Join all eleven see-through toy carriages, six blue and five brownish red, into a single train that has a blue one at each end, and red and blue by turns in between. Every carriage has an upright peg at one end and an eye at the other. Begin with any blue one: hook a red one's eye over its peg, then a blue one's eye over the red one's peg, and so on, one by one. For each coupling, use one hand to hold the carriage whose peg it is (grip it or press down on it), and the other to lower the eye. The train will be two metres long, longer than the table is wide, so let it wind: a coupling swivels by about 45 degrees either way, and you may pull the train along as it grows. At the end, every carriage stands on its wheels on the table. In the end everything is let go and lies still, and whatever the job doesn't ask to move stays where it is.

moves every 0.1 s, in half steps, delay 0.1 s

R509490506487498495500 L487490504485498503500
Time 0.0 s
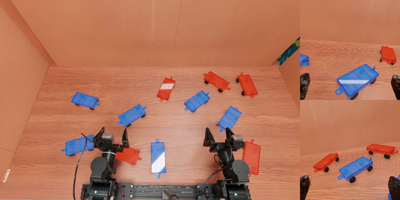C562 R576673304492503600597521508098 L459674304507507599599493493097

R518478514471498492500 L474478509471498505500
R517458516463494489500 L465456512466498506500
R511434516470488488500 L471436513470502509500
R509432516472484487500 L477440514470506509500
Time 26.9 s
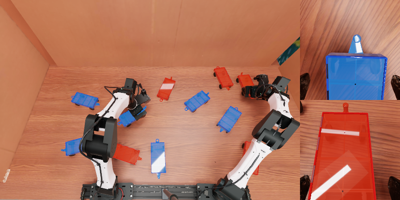C562 R656712382495572570600498509097 L482710344522596518557503418097

R490524490495498503500 L496538481489500504500
R491518492 L495534483491500502500
R491516492 L497532483491500502500
R491516492 L497532483491500502500
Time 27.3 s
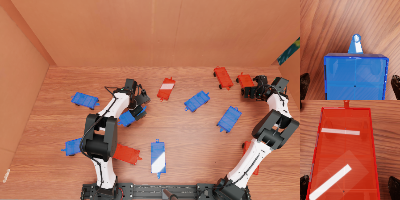C562 R655714381495572569600499509097 L482711344521596518557502418097

R491516492 L497532483491500502500
R491516492 L497532483491500502500
R492516490 L497532483491500502500
R492516490 L497528485493500503500
R493512493 L498518491
R495508495 L499506496
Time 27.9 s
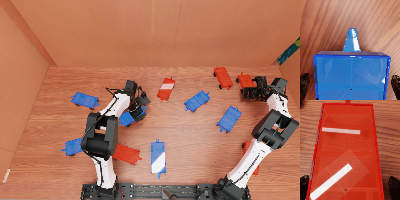C562 R655715381494572569600499509097 L481714342521597514557500418097

R495508495
R495508495
R495508495
R495508495
R495508495
R495504495
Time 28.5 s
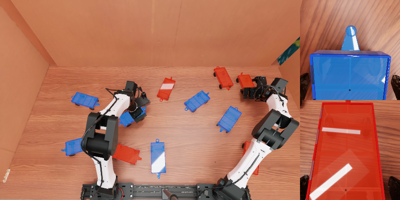C562 R655715381494573569600499509097 L481715342521597514557500418097

R494504497
R496504497
R496502497
R496502497
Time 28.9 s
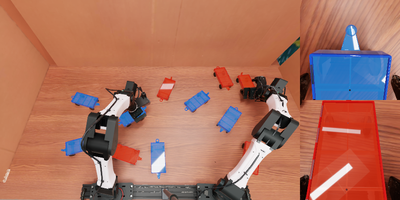C562 R655716381494573568600500509097 L481715342520597514557500418097

R496502497
R496502497
R496502497
hold
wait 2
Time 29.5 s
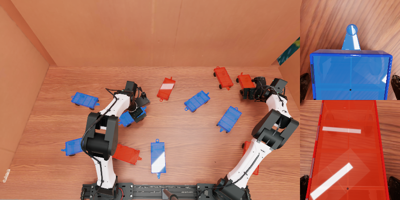C562 R654717380494573568600500509097 L481715342520597514557500418097

R500496500
R500496500
R500496502500500500462 L500500502500500500462
R500496502500500500462 L500500502500500500462
R500496502500500500481 L500500500500500500482
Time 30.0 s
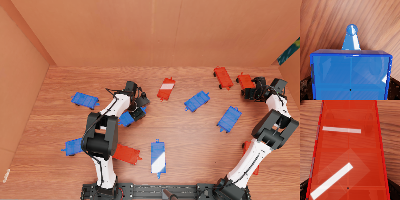C562 R654717380494573568600500509074 L481715342520597514557500418074

R500494500500500500490 L502500500500500500489
R500494502500500500490 L500500500500500500489
R500496502500500500490 L500500502500500500489
R498450500 L494456499
R496404499 L488412498500502500490
R472368495504488499490 L460380496502506500490
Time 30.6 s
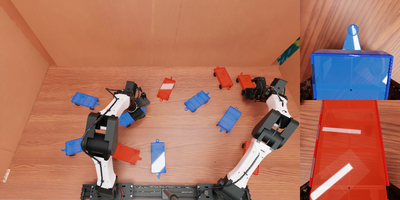C562 R654716379493574566600502509070 L480714339519598510557497418070

R452342493509480494490 L433358512515510499490
R464352507518480489490 L445386522519510496490
R458362508522476490490 L444422514517514495490
R446388496518474493490 L443452499511516496490
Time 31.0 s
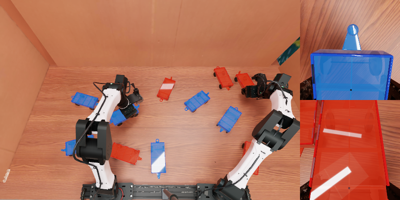C562 R647703377487576564598503517070 L470699338518598509555498416070

R432410483511470496490 L429458490507518497490
R420426481511468496490 L421458489509518498490
R418434482513464496490 L423462487509520498490
R416440480513464496490 L423464487511520496490
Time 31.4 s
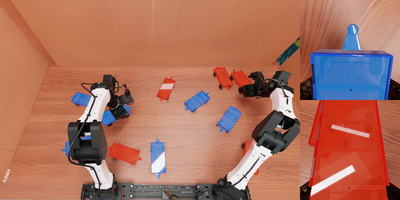C562 R635699374477576561595503531070 L456698334517598505551496414070

R440444484513472496490 L448466494511518496490
R438446484513472498490 L449468492509518496490
R432446481513470498490 L443468487509518496490
R421446477513468498490 L427468488509518498490
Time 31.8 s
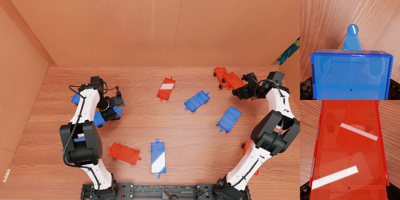C562 R625699370469576557590504544070 L446698331518598503545495411070

R438444486515474499490 L444468495511514498490
R438444484515472499490 L445470500511516498490
R433446479514472501490 L438474496508518500490
R421450475512468500490 L420476493508518500490
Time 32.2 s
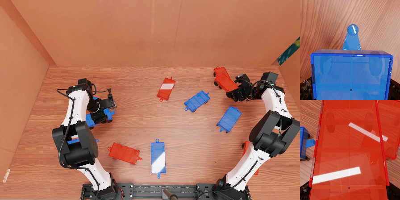C562 R615698367461575553583503556070 L435696328518598503541495409070

R436448484512474500490 L440482497506516499490
R434448483514472501490 L442504495504516499490
R429452478514470501490 L440522495502516500490
R420454473512466500490 L429532490502516500490
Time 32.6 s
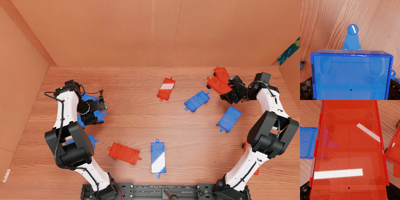C562 R605698364454575548575504566070 L426696325519598503537496407070

R411452475514464501490 L433546489502514502490
R413450475514464501490 L440558493502514502490
R415452474514464503490 L452568487498514500490
R413454473514464503490 L472568487499512494490
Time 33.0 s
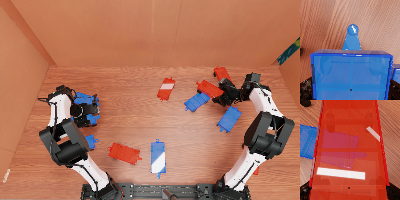C562 R592697360446575539562504578070 L416703325517598504532498405070

R414456471514464503490 L487562493503512493490
R414456471513464505490 L498550502508510489490
R416454472513464505490 L506530501506508489490
R416456472513466505490 L508516500504504489490
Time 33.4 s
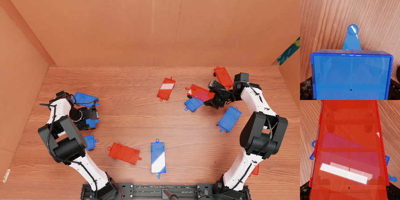C562 R576697355439574527544504590070 L412714324518598505527499404070

R415456474513466505490 L506506499502502490490
R414456471513466507490 L506504501501500492490
R414458471513466507490 L504504501501500492490
R418458472513468507490 L504504501501500492490
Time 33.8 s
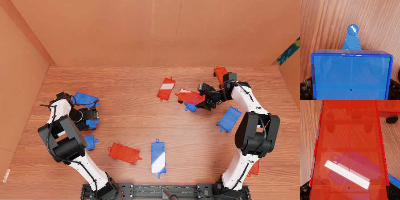C562 R564697351435573518529503596070 L413714324519598505526500404070

R418458470511466506490 L504504501501500492490
R416458470511466508490 L504504501501500494490
R419458476511468508490 L504504501501500494490
R416458480513468509490
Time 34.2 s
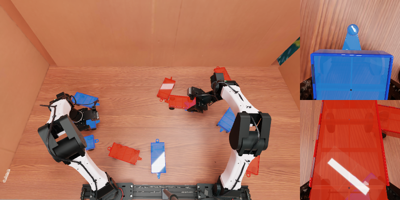C562 R550697345432573505511504599070 L413714324520598505526500403070

R416458484513466509490
R419464487511468508490
R423488489510470510490
R429518489506472509490
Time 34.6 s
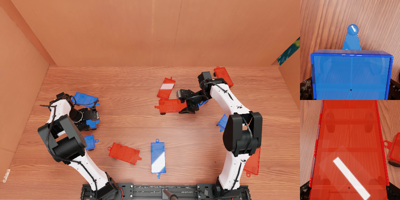C562 R537694340431572494493501600070 L413714324521598505526500403070

R436530486502474509490
R443542489502478509490
R452544497504482509490
R460544496502486509490
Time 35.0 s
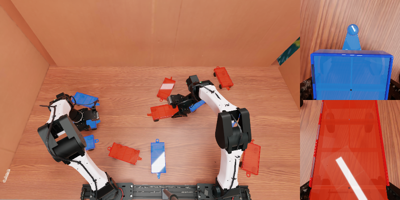C562 R526702337432572484477500597070 L413714324522597506526500403070

R471536494501490506490
R481532492499494504490
R489530494498498502490
R495530495496500499490
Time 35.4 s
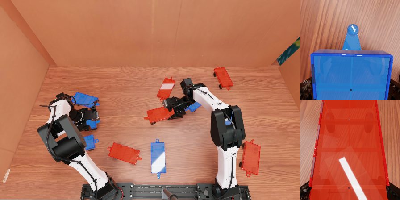C562 R522708337433572482473498596070 L413714324522597506526500403070

R499530494494502497490
R499526496494502497490
R501524496496502497490
R501524496496504497490
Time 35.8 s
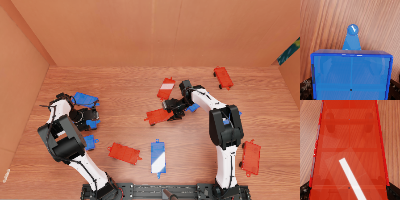C562 R522712336433572482472499596070 L413714324522597506526500403070

R501524496495504495490
R501520496493504495490
R501514496494504497490
R500508498
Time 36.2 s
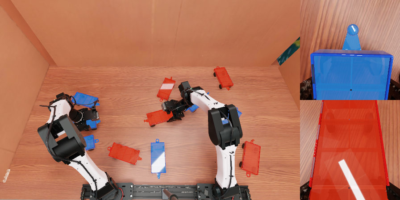C562 R522715336435574482473500596070 L413714324522597506526500403070

R500504498
hold
hold
hold
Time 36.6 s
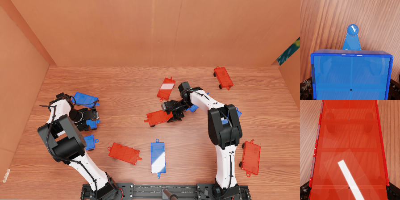C562 R522716336435574482474500596070 L413714324522597506526500403070

hold
hold
R500500500500500502529 L500500500500500500528
R500500500500500502529 L500500500500500500528
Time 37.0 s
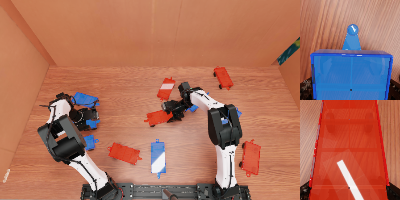C562 R522716336435574482474501597075 L413714324522597506526500403075

R500500500500500502517 L500500500500500500517
hold
hold
hold
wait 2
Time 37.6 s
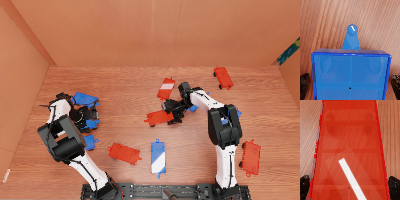C562 R522716336435574482474501597097 L413714324522597506526500403097

R499474506502500500500 L495478503502498498500
R498450512504500501500 L492454509504496499500
R496424520508500501500 L489436514508494500500
R492400531516500503500 L491426517511492498500
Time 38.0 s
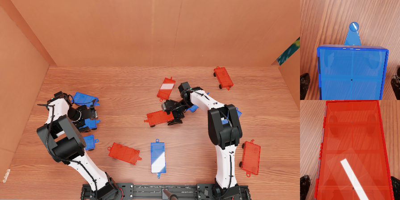C562 R522714335435573480474504597097 L411710325522597506527500404097

R484376519517502505500 L493420507512482490500
R478354506515504505500 L491414502514470482500
R456374486515508505500 L494434499514466480500
R436408472513512505500 L500454502514468480500
